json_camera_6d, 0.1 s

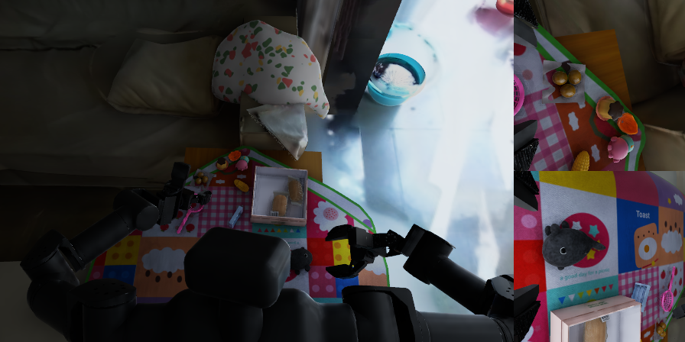R 209 263 1220, -72 26 64, 6 -90 44, 82. L -218 56 1359, 20 -20 96, 95 30 -13, 80. Camera 1307, 1 -44 -90
{"right": {"position": [0.209, 0.263, 1.220], "rotation": [-0.691, -0.354, -0.630, 0.060, -0.897, 0.438], "gripper": 0.082}, "left": {"position": [-0.218, 0.056, 1.359], "rotation": [0.256, -0.933, -0.251, 0.946, 0.295, -0.132], "gripper": 0.080}}

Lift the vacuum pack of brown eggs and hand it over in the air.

{"right": {"position": [0.209, 0.263, 1.220], "rotation": [-0.691, -0.354, -0.630, 0.060, -0.897, 0.437], "gripper": 0.082}, "left": {"position": [-0.218, 0.056, 1.359], "rotation": [0.256, -0.933, -0.252, 0.946, 0.295, -0.132], "gripper": 0.080}}
